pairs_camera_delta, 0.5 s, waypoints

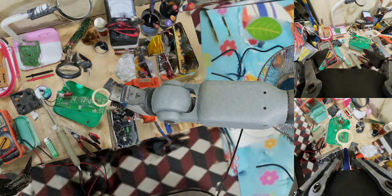R -100 9 914, -53 -1 85, 23 -96 14, 14. L -380 164 798, 4 -71 71, 100 5 -1, 101. Camera 1059, 0 -14 -99

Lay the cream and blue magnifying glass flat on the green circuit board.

R: position x=-40 y=+4 z=+15 rotation rx=+0.0 ry=-0.1 rz=-3.4 grip=-14
